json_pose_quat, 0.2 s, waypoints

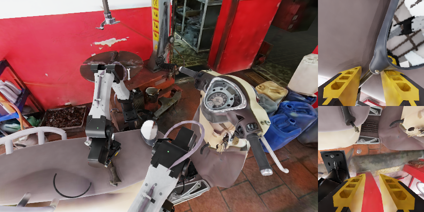R 116 -238 150, 29 7 -95, 95 2 30, 28. L -137 -19 34, -5 8 -100, 73 69 2, 39. Camera -31 -416 718, 22 68 -70, 95 -31 0
{"right": {"position": [0.116, -0.238, 0.150], "rotation": [0.081, 0.689, 0.709, 0.131], "gripper": 0.028}, "left": {"position": [-0.137, -0.019, 0.034], "rotation": [0.040, -0.395, -0.917, -0.026], "gripper": 0.039}}

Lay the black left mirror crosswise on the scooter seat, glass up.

{"right": {"rotation": [0.081, 0.688, 0.709, 0.131]}, "left": {"position": [-0.139, -0.034, 0.038], "rotation": [0.014, -0.400, -0.916, -0.015], "gripper": 0.044}}
